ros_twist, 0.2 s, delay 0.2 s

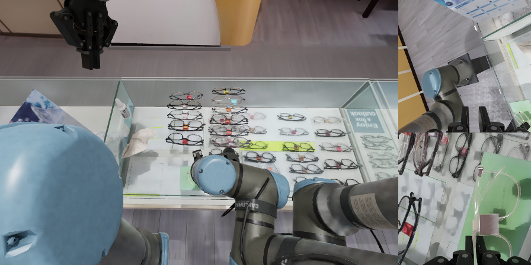R 265 4 65, 30 8 -95, -90 -31 -31, 7. L 382 230 432, -58 17 -80, 72 -34 -60, 14. Camera 70 -3 743, 45 2 -90, 2 -100 -1

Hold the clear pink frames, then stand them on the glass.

right_twist: {linear: {x: 0.000, y: -0.004, z: 0.055}, angular: {x: -0.01, y: 0.00, z: 0.64}}
right_gripper: {position: 0.000}
left_twist: {linear: {x: 0.005, y: -0.043, z: 0.027}, angular: {x: 0.09, y: 0.35, z: 0.54}}
left_gripper: {position: 0.014}
